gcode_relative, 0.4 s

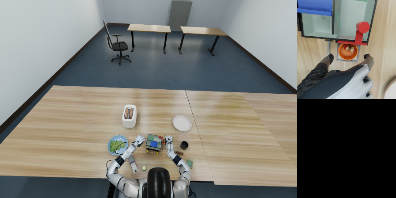R 387 -118 88, 4 1 -100, 100 -3 4, 61, tips 12 63 137, 14 140 134, -5 80 89, -20 82 88, -33 86 82. L 344 107 150, 21 -15 -97, 80 -54 26, 29, tips -4 78 132, -6 121 132, 7 81 87, 20 83 85, 34 87 79. Camera -50 65 1147, 68 1 -74, 6 -100 3

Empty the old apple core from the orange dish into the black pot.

T1 G91 G1 X-0.6 Y0.2 Z-0.3 A0.0 B0.0 C0.0 S63.6
T2 G91 G1 X0.0 Y0.0 Z0.0 A0.0 B0.0 C0.0 S33.0
